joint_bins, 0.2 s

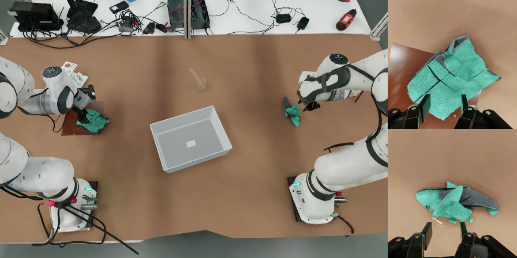R joints 6 1 -11 -155 -4 157 -109, 409 -568 83, 1 0 -100, 95 30 1, 47. L joints -3 1 1 -160 1 161 71, 378 531 61, -1 0 -100, -95 -30 1, 48. Camera -236 19 1145, 44 -2 -90, -3 -100 1

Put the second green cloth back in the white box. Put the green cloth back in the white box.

128 133 128 128 130 133 127 139 128 134 128 129 128 133 128 141
